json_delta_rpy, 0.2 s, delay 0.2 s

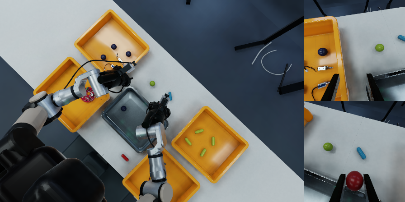R 472 -43 94, 53 18 -83, 32 -95 0, 33. L 463 213 108, 55 -11 -82, -21 -98 -1, 51. Camera 410 -26 1190, 4 4 -100, 70 -72 0

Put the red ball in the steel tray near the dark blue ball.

{"right": {"grip": 0.40}, "left": {"position": {"x": 16.2, "y": 37.1, "z": -4.6}, "rotation": {"roll": -0.5, "pitch": -2.7, "yaw": 2.0}}}
